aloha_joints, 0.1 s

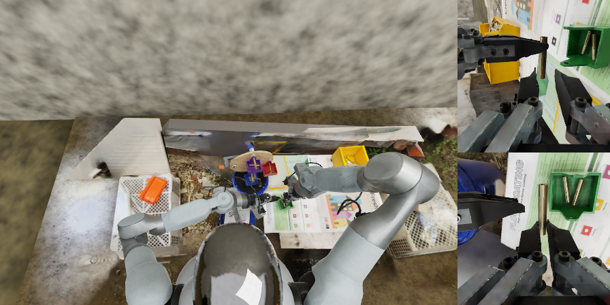R joints 66 59 -144 109 145 -23 0, 362 -241 116, -4 20 -98, 18 -96 -20, 7. L joints 19 -62 49 -96 48 -12 17, 376 -210 123, 17 -88 -45, -8 44 -89, 16. Camera 59 8 1267, 44 1 -90, -1 -100 -2
[0.329, -1.081, 0.860, -1.667, 0.830, -0.206, 0.296, 0.18, 1.156, 1.021, -2.507, 1.897, 2.536, -0.395, -0.007, 0.08]

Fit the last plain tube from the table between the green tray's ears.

[0.327, -1.112, 0.864, -1.638, 0.834, -0.203, 0.295, 0.18, 1.156, 1.021, -2.508, 1.897, 2.536, -0.395, -0.007, 0.00]
